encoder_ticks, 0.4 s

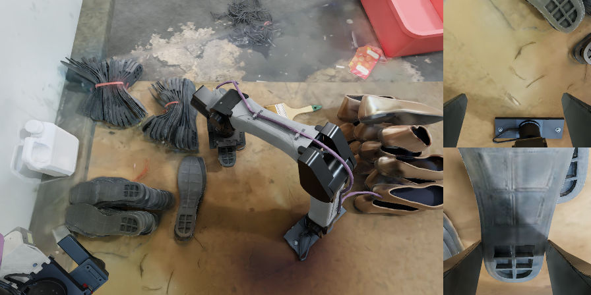R joints 9 112 89 -62 7 44, 357 -167 69, 10 -10 -99, -58 -82 3, 57. L joints 11 86 111 -88 5 9, 276 274 297, 45 0 -89, 2 -100 0, 87. Camera 167 13 821, 25 -21 -95, -64 -77 0
2153,3324,3060,1341,2123,2548,57,2172,3032,3305,1048,2101,2149,87

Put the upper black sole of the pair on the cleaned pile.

2256,3267,3030,1327,2165,2722,16,2172,3032,3305,1048,2101,2149,87
